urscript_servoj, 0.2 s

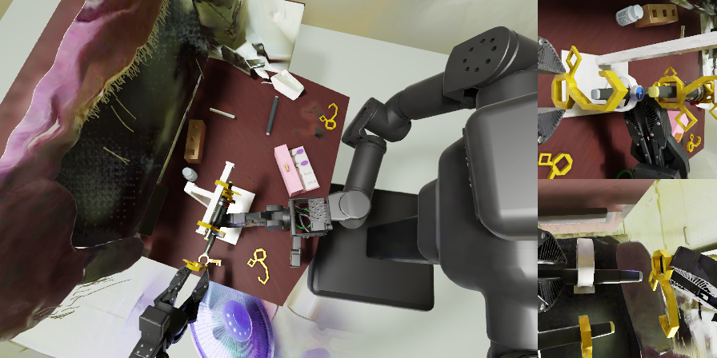R joints -21 -14 78 -102 58 66 -10, 477 70 149, 98 22 -1, 4 -11 99, 15. L joints -64 43 -68 -51 32 -14 -86, 514 202 146, -15 -78 -61, -98 20 -1, 34. Camera 348 126 859, 4 -25 -97, -99 -17 0
servoj([-0.3597, -0.2400, 1.3588, -1.7825, 1.0191, 1.1596, -0.1738]) # right
rq_move(221) # right
servoj([-1.1256, 0.7427, -1.1843, -0.8976, 0.5670, -0.2468, -1.4943]) # left
rq_move(174) # left

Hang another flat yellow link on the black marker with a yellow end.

servoj([-0.3515, -0.2655, 1.3545, -1.8046, 1.0138, 1.1543, -0.1791]) # right
rq_move(255) # right
servoj([-1.1189, 0.7601, -1.1883, -0.9551, 0.5715, -0.2062, -1.4667]) # left
rq_move(254) # left
